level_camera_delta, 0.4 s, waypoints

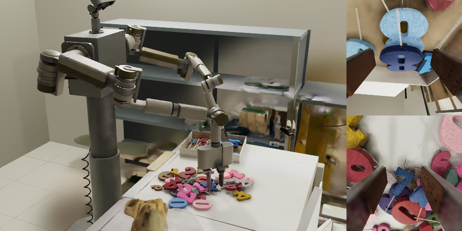R 171 839 1478, 2 100 -8, -92 -1 -40, 46. L 262 827 1917, 37 93 -2, 6 -1 100, 79. Camera 882, 0 34 94, 100 0 0

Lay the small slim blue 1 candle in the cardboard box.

R499518496500501500499 L469455560500500500499
